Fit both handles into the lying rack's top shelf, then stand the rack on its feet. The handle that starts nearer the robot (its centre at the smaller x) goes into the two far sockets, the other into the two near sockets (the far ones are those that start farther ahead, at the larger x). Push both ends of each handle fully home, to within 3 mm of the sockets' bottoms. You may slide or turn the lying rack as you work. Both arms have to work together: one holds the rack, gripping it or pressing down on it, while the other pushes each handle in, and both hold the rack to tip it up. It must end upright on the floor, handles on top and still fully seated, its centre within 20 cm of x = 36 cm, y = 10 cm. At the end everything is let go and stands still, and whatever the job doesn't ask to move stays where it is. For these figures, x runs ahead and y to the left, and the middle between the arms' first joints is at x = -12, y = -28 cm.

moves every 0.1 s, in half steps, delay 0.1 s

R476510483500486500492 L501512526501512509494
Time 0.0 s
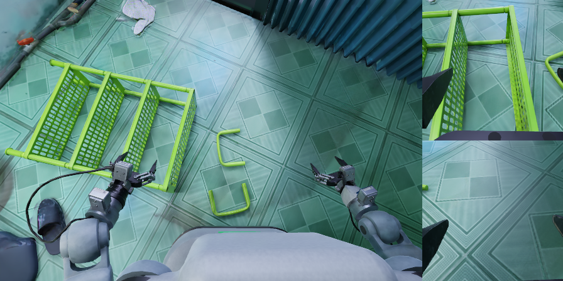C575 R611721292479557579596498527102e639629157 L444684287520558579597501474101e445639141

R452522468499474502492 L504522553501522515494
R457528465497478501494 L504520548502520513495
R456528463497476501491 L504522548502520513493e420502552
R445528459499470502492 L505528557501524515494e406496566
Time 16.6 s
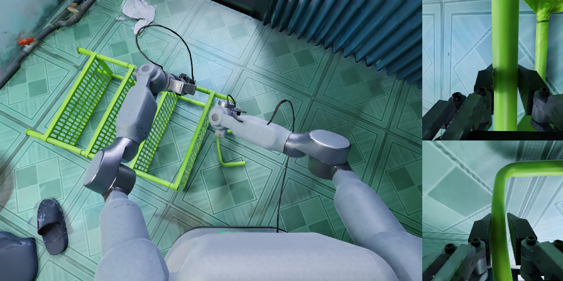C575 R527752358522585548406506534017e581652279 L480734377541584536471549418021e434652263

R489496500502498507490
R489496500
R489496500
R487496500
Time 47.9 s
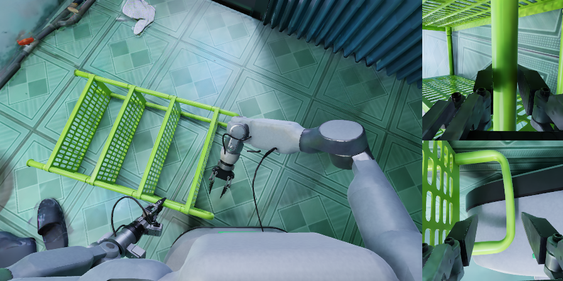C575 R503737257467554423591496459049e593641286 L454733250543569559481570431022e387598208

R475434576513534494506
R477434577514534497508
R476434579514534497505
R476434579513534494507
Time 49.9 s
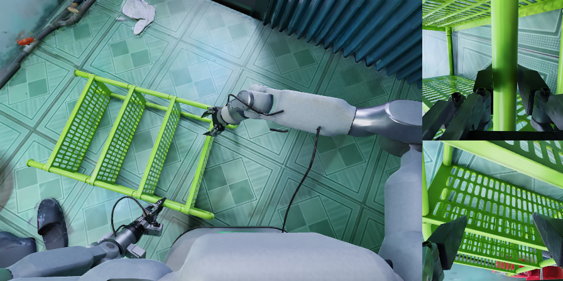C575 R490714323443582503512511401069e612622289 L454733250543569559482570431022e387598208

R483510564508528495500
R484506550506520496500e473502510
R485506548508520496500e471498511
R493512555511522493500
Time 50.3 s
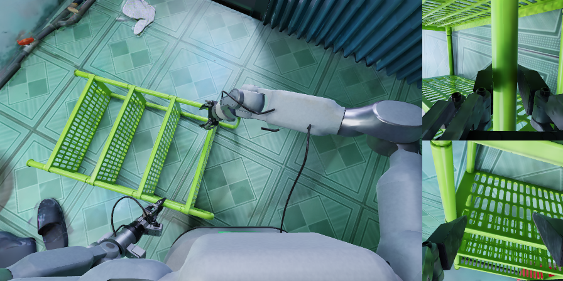C575 R487716333447583516496516401069e607625290 L454733250543569559482570431022e387598208

R493518544506520494500
R494510523503512499500
R493500525504510499500e481488510
R494502530505512498500e476482513
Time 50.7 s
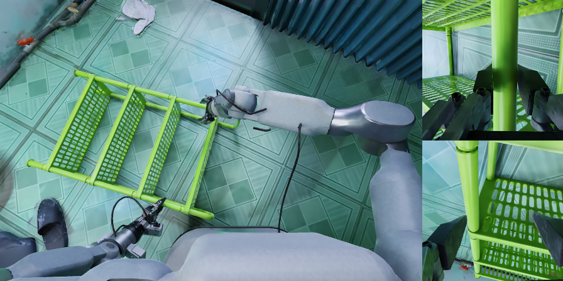C575 R486718341452584525485520403069e602627291 L454733250543569559482570431022e387598208

R496506528506510496500
R500510519503508497500
R499508515501508496500
R495504513501506498500e479480512
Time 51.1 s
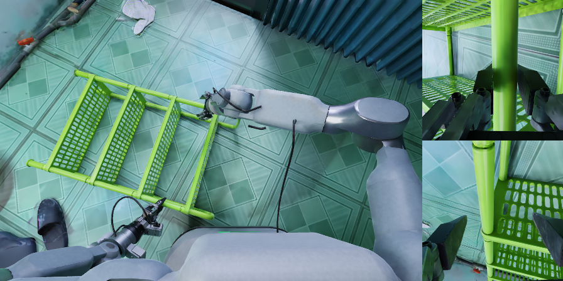C575 R485719345456584531479524405069e598625292 L454733250543569559482570431022e387598208

R492498516502506501500e480474514
R503504522506506496500
R503508516503506497500
R499506504
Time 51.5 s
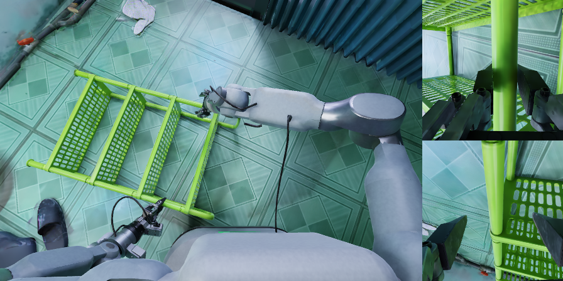C575 R484719349458584534474525407069e595623294 L454733250543569559482570431022e387598208

Re494488504
Re494486506
hold
hold
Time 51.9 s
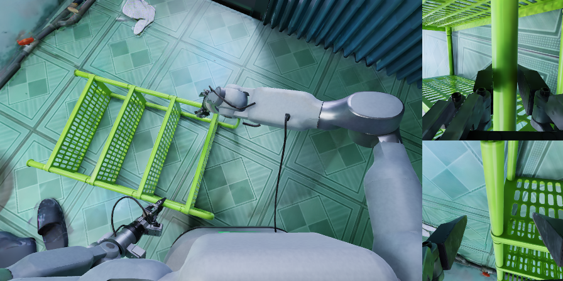C575 R484720349458584534474525407069e594622295 L454733250543569558482570431022e387598208

hold
hold
R490524509501500498489
R481542519500500500489
R479550516498500499491
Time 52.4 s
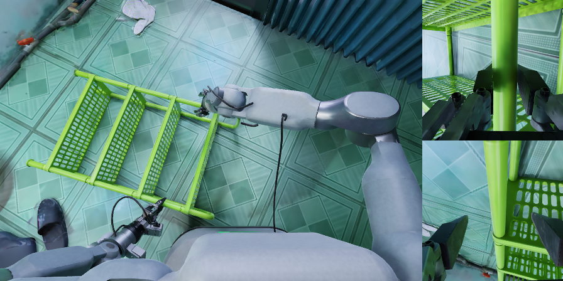C575 R482722350458584535474526407064e592623295 L454733250543569558482570431022e387598208

R496534511
R494524511500500500492e476498502
R492524510500500500492e475498504
R492524510501500498494
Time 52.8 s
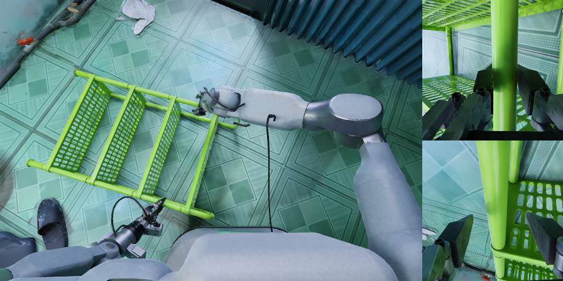C575 R480729353458584535474525407054e586625295 L454733250543569558482570431022e387598208

R495518509
R497514503
R497512503500500500495
R495512502500498500495
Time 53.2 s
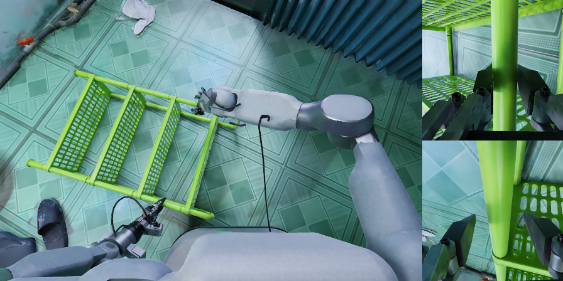C575 R478732354459584535474526407050e582626294 L454733250543569558482570431022e387598208

R495514502
R495516502
R495514502
R498508499498500499460
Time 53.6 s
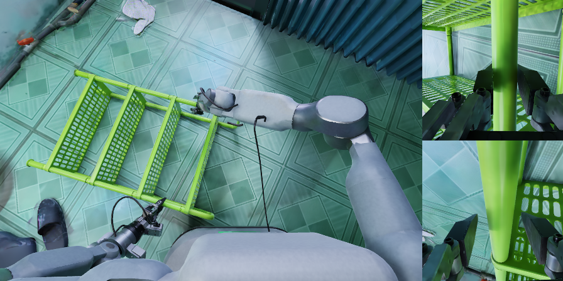C575 R477734355459584535474526407047e580627294 L454733250543569558482570431022e387598208

R500504500500500500460
R501502498500500500465
R501502498500500500479
R501502498500500500479
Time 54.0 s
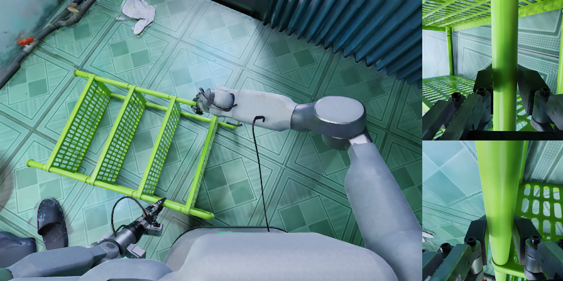C575 R477734356459584535474526407022e579627294 L454733250543569558482570431022e387598208

R501502498500500500479
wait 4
R504496495489506502490 L478494507500504500490
R506492494480514503490 L459488513500508500490
R514480497473520505490 L442478526502512501490
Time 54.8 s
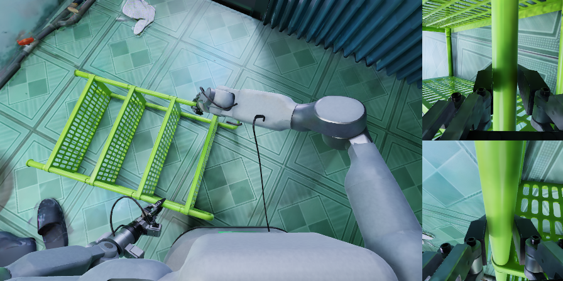C575 R477734354459585532472522406022e580627294 L453733249545569556481569431022e387596210

R518466502473522505490 L438468537504514501490
R525458507472524507490 L441464547506514502490
R527454508474526508490 L444464550507514505490
R535456504475528510490 L451466555507514505490
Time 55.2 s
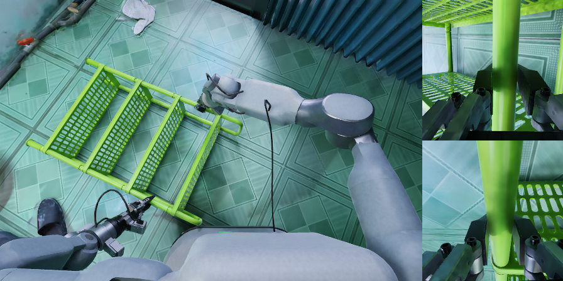C575 R483731352461590520458501409022e583625294 L443728252551570551474569432022e388587217

R539456503479528512490e546468508 L456466558508514507490
R551460501481526510490e557462508 L472472560508514507490
R564466500485522507490 L489474560507514505490
R554478498489518507490 L497480550507510505490
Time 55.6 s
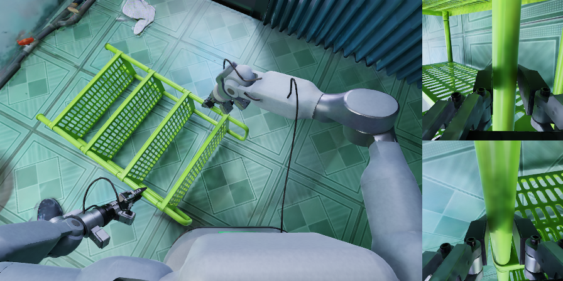C575 R493725351459590513441485420022e593621295 L437723260553570547465569436022e389580223

R549476499494516506490 L502480547508510503490
R554472496494516504490e556460497 L512482545507514498490
R558472498496518505490e556448499 L516480550507514498490
R564474500499516502490 L519480554509512499490
